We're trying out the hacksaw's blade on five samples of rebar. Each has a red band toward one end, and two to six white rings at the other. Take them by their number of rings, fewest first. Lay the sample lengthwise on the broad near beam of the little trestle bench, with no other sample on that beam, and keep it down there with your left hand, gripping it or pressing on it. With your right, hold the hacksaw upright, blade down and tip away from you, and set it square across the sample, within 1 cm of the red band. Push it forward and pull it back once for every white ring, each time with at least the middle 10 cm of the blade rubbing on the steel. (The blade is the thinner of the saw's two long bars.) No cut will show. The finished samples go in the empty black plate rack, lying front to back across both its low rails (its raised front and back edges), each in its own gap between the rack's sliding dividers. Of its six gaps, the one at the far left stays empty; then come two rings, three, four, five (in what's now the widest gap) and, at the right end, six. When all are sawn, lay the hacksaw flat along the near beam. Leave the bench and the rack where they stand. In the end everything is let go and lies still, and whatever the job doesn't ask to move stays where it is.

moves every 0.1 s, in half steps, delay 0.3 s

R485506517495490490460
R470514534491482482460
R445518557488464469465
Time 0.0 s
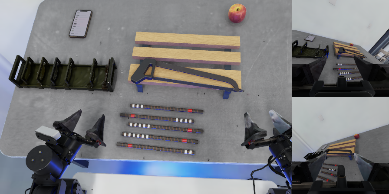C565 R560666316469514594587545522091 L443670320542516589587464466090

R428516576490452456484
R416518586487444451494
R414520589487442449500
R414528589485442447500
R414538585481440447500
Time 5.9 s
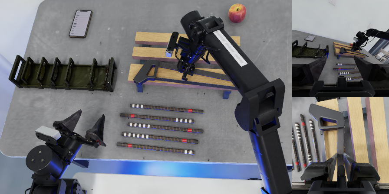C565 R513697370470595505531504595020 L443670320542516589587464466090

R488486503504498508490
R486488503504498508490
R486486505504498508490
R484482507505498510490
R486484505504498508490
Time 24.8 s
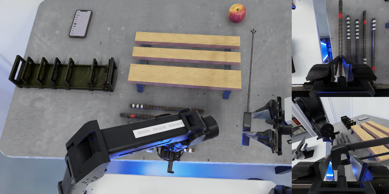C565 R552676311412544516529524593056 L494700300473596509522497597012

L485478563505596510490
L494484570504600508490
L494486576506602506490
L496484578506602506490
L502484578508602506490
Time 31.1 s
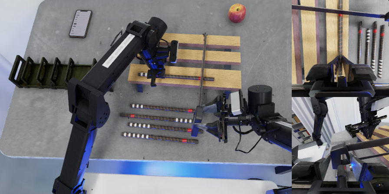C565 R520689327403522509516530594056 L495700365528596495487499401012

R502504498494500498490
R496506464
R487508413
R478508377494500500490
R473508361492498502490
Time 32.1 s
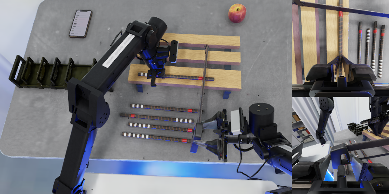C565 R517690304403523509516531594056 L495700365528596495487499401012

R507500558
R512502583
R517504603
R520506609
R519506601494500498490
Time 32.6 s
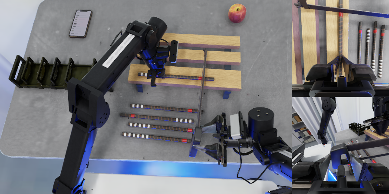C565 R518689310403523510517531594056 L495700365528596495487499401012

R519506591494500498490
R513504563492500498490
R510502544492502498490
R502504498492502498490
R496508464494502498490
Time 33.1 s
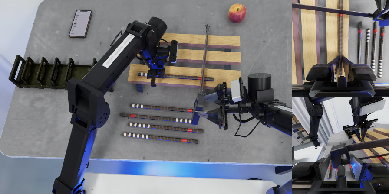C565 R522688334403522510516530594056 L495700365529596495487499401012

R487510413
R478510377494498500490
R473508361492498502490
R475508363492500500490
R483504397492500500490
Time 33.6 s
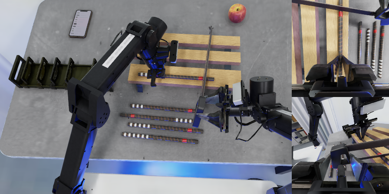C565 R520689322403523511518530594056 L495700365529596495487499401012

R488500429492500500490
R494478468494502500490
R497454488
R498464500
R498482502
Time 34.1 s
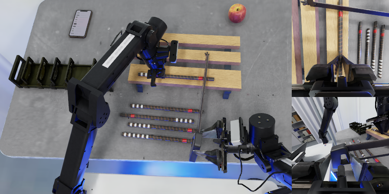C565 R517689300403524510517532593056 L495700365529596495487499401012

R498492502
R498490504
R498490504506500502490
R496490504506498502490
R496490504506498502490
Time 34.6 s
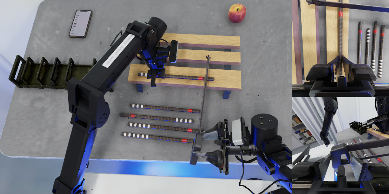C565 R517686299404525509518536592056 L495700365529596495487499401012

R498492504
R500494502
hold
hold
hold
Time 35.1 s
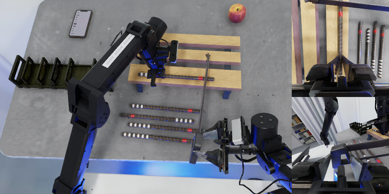C565 R517684300403524510518534592056 L495700365529596495487499401012

hold
hold
hold
hold
R516484505501502486490
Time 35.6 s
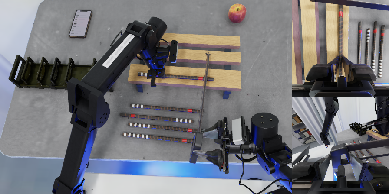C565 R517684300403524510517533593056 L495700365529596495487499401012

R535466510502504470490
R565474517502504466490 L492482494
R587500516496502466490 L481464489
R599516511493500474490 L443456485498488498490
R598514505495496482490 L407448487500474498490
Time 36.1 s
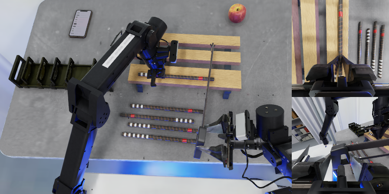C565 R522676304407534513523526594056 L495700365529596495487499401012

R592508503499494486490 L376456500502458496490
R584504502499492488490 L366472511504450496490
R562500497498494494490 L362482507504448496490
R542500492494496498490 L364482505504446496490
R515498485490496503490 L366480507506446496490
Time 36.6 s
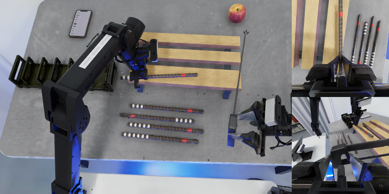C565 R547678312415550516529521593056 L473695362528596499509497400012

R499496482490498505490 L364480507504448496490
R491494480488498505490 L362482505504448496490
R491494482488500505490 L362482505504448498490
R491496482488500507490 L364482505504448498490
R491496484486500507490 L364482505504448498490
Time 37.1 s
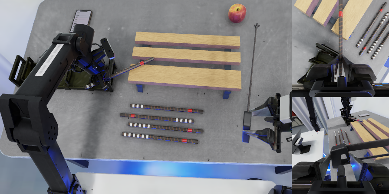C565 R553679313416553515528517595056 L439695362525596512550498413012

R493496488490502507490 L362482501504448498490
R496498492494502504490 L362482501506448498490
R496498496 L362482503506448498490
R498498498 L360482507506446500490
L364482507504448500490
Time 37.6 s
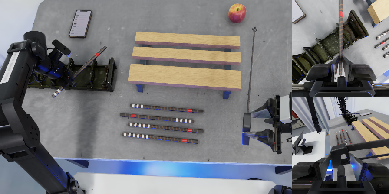C565 R552678311416552513527521594056 L406695362518596521581498441012

L368482507504450500490
L390482504504458500490
L408484501504464500490
L436482501504474498490
L452482502504482500490
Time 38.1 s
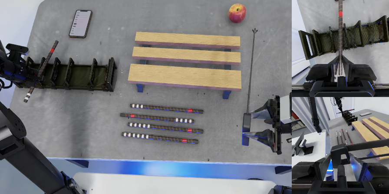C565 R552678311415551513528522593056 L374695363507596527598499478012

L476482503504490500490
L490482503
L498482502
L498480504
L496480504
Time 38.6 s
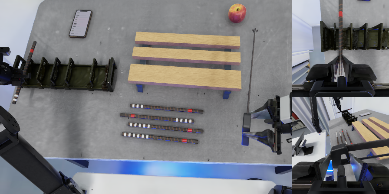C565 R552678311415551513528522593056 L365695362504596527600499490012

L496480502
L498484502
L500488502
L500490502
L500494502
hold
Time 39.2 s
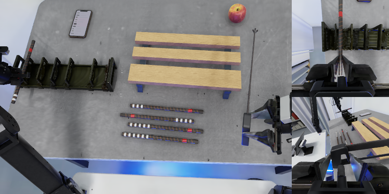C565 R552678311415551513528522593056 L364694363504596528600499491012

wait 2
L496520504
L490540507
L492566504
L496588500
L498580500
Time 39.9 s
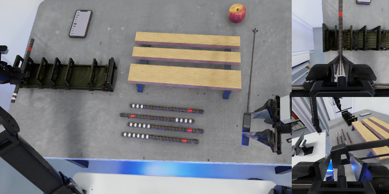C565 R552678311415551513528522593056 L364694364503595531600499491012

L498562504
L498546504
L498542502
L500530498
L502518498
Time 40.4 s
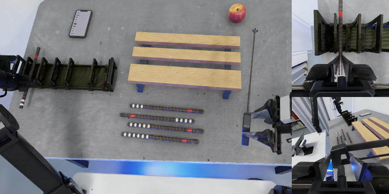C565 R552678311415551513528522593056 L363709364503595530600499492012

L502512498
L502512498
L502512498
L502512498
L502510498
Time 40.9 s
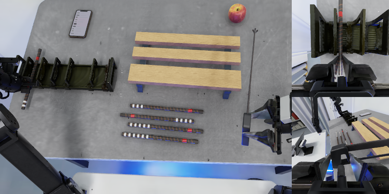C565 R552678311415551513528522593056 L363711364503595530600499492012

L502506498
hold
hold
hold
hold
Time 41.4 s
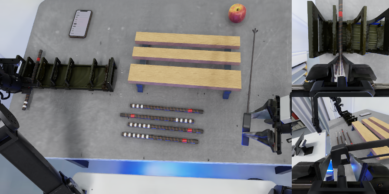C565 R552678311415551513528523593056 L364712364504595530600499491012

L498504498498500500519
L500506498498500500519
L500506498498500500515
L500506496
L501482484
L501456472
L524438461498508498500
L548434455498516500500
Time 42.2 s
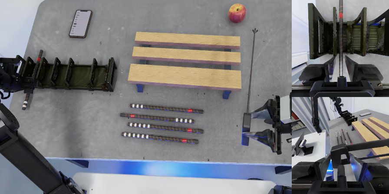C565 R552678311415551513528523593056 L363712364504595530600499491030

L596464459496532498500
L628492463494542498500
L644504467494546496500
L643500471498546498500
L635496471498544500500
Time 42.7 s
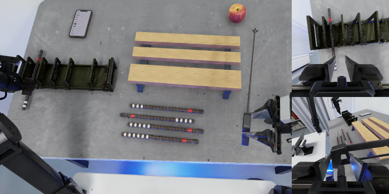C565 R552678311415551513528523593056 L378700356508595529597500474030

L635498471498546500500
L637498471498546500500
L637498469498544500500
L635498469498544500500
L633500469496544500500
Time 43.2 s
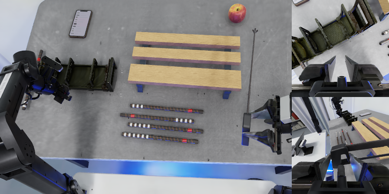C565 R552678311415551513528523593056 L412700351519595524579500439030

L632500467496544500500
L630500465496544502500
L628504467496544502500
L629508471496544502500
L625518480496552504500
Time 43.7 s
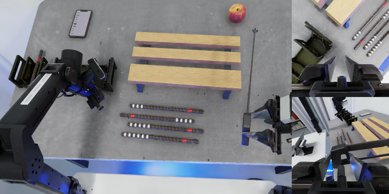C565 R552678311415551513528523593056 L446699345527595515549500413030

L623526486498560504500
L603530487498558504500
L589528485498552502500
L562522489496538502500
L542516490496528502500
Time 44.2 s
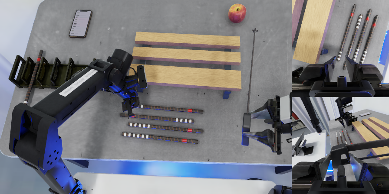C565 R552678311415551513528523593056 L477703342531595502507500400030

L516508491496514502500
L502504492496504502500
L496502492
L494502492
L494502492
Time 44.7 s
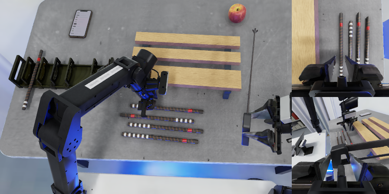C565 R552678311415551513528523593056 L488706342531595496487500401030

L494502492
L496502494
hold
hold
hold
hold
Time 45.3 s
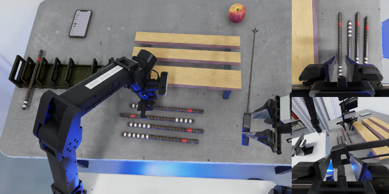C565 R552678311415551513528523593056 L487707341530595495487499401030

L498518502
L496534504
L496544504
L498544502
L500536502
L500528502
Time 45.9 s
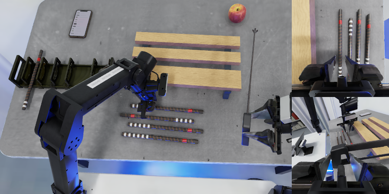C565 R552678311415551513528523593056 L487711341529595494488498401030

L500516502
L500508500
hold
hold
L498502500500502500470
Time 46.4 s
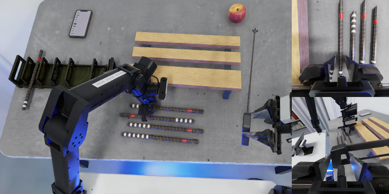C565 R552678311415551513528523593056 L487717341530595495488498401030

L498502498500502500470
L498502500500502500484
L500502500500500500489
L500502500500500500489
L500502500500500500489
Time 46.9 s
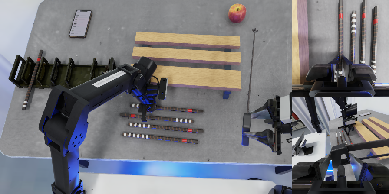C565 R552678311415551513528523593056 L487717341530595495488498401012

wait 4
L500480500
L500458500
L510422507
L523388519
L538382536504502496490
L536394540
R480504493498498504490 L533434560
R461506488498498508490 L530464575
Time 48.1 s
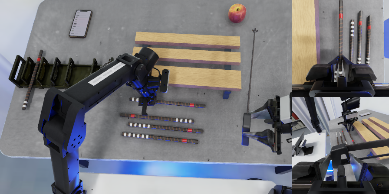C565 R552678311415551513528523593056 L490701345529596495487499401012

R429510480497496514490 L524492569
R409512477497496520490 L515504551
R397514475495498522490 L511512527
R397512479495500524490 L507520514
R409506489499500522490 L506514504
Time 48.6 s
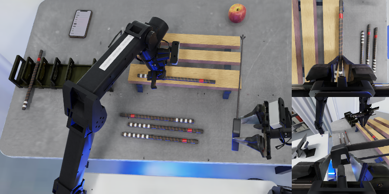C565 R540681305411545508522527594056 L496696362528596494487498401012

R422498498501500520490 L506512504
R442492507503502516490 L504506504
R458490510505504512490 L504504504
R479490517508506506490 L504504504
R493494518508506500490 L504504504
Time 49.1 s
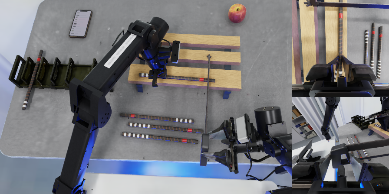C565 R520686297405532501514536592056 L497699364529595494486498401012

R499496518508506498490 L504504504
R499498518508506498490 L502504504
R499498518508506498490 L502504504
R499496518510506497490 L502504504
R501496514508504498490 L502504504
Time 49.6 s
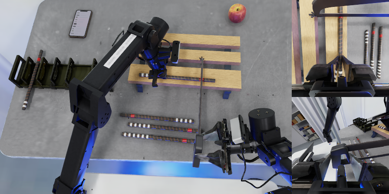C565 R517685297404529501512537592056 L497699364529595494486498401012

R501496510508502500490 L502504504
R498494506 L502504504
R498494506 L504504504
R500498504 L504504504
L502504504
